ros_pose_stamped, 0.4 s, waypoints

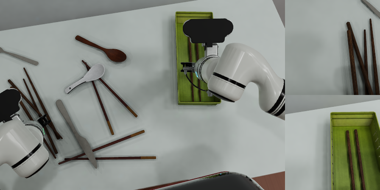R 442 -194 74, 49 -11 -87, -23 -97 0, 15. L 397 260 26, 45 19 -87, 40 -92 0, 5. Camera 110 33 781, 37 -9 -92, -24 -97 0
right_pose: {position: {x: 0.4416, y: -0.1938, z: 0.0738}, orientation: {x: 0.959, y: -0.113, z: 0.258, w: 0.028}}
right_gripper: {position: 0.0145}
left_pose: {position: {x: 0.3971, y: 0.2601, z: 0.0262}, orientation: {x: -0.947, y: -0.196, z: -0.251, w: 0.050}}
left_gripper: {position: 0.0050}

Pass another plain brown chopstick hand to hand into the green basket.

right_pose: {position: {x: 0.4325, y: -0.1842, z: 0.1002}, orientation: {x: 0.965, y: -0.024, z: 0.261, w: 0.006}}
right_gripper: {position: 0.0317}
left_pose: {position: {x: 0.3893, y: 0.2461, z: 0.0676}, orientation: {x: -0.956, y: -0.131, z: -0.258, w: 0.038}}
left_gripper: {position: 0.0000}
